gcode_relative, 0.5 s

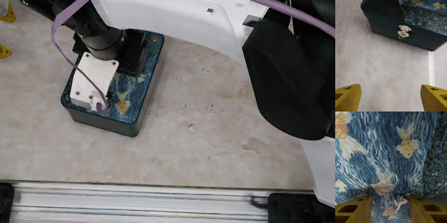R 231 44 89, 22 -4 -98, 26 96 2, 35. L 253 223 114, 4 -66 -75, -100 -8 2, 58. Camera -104 -49 709, 37 1 -93, 4 -100 0

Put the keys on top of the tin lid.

T1 G91 G1 X-9.2 Y1.0 Z1.7 A0.1 B-0.1 C0.0 S36.2
T2 G91 G1 X0.0 Y0.0 Z0.0 A0.0 B0.0 C0.0 S60.1
